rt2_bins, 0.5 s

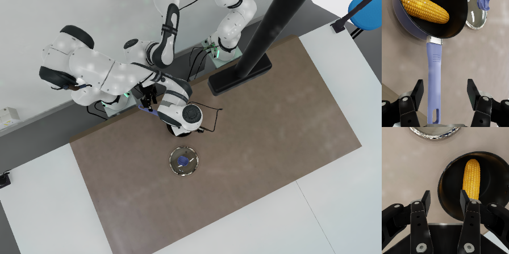R 408 -59 159, 2 -2 -100, -73 -68 0, 48. L 211 -193 148, 62 -13 -77, 60 -54 58, 66. Camera 535 -117 1192, -13 6 -99, 43 90 0

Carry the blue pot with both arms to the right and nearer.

1 128 128 128 128 128 128 113 128 128 128 128 128 128 63
